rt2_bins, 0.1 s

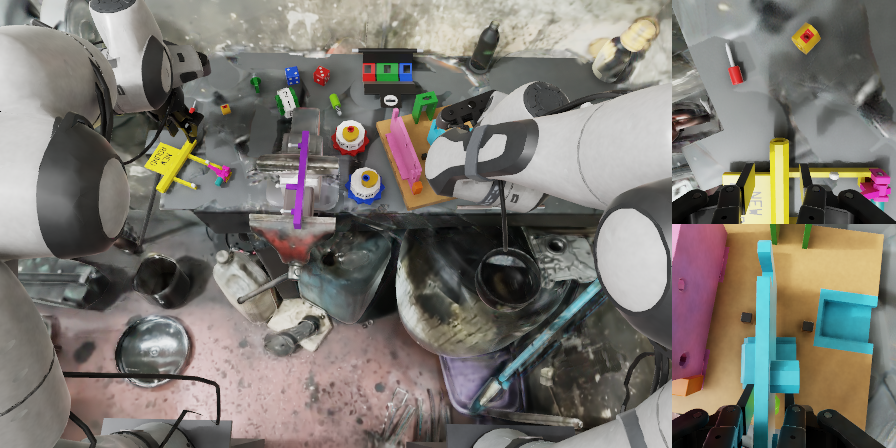R 563 -250 60, 24 10 -97, 41 -91 1, 28. L 645 331 61, 0 -1 -100, -38 -92 1, 41. Camera 72 -2 922, 39 0 -92, 2 -100 1

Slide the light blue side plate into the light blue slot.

0 129 128 128 128 128 128 182 128 128 128 128 128 128 137
